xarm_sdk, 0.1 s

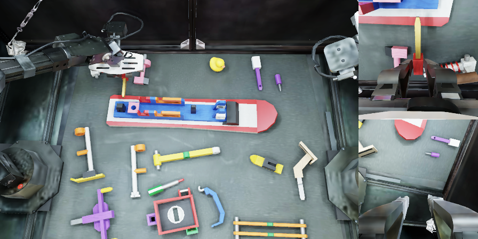R 207 -332 285, 19 10 -98, 93 29 21, 24. L 314 207 43, 26 -3 -97, 2 100 -2, 17. Camera -127 -7 849, 35 5 -94, 3 -100 -4
right.set_servo_cartesian([207.1, -332.0, 285.2, 167.6, -2.1, 107.8])
right.set_gripper_position(334)
left.set_servo_cartesian([314.2, 207.4, 43.1, -178.5, 14.9, 179.3])
left.set_gripper_position(234)

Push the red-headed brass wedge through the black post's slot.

right.set_servo_cartesian([206.9, -331.7, 285.4, 167.6, -2.2, 107.9])
right.set_gripper_position(333)
left.set_servo_cartesian([306.3, 211.8, 39.0, -179.9, 14.9, 178.3])
left.set_gripper_position(0)
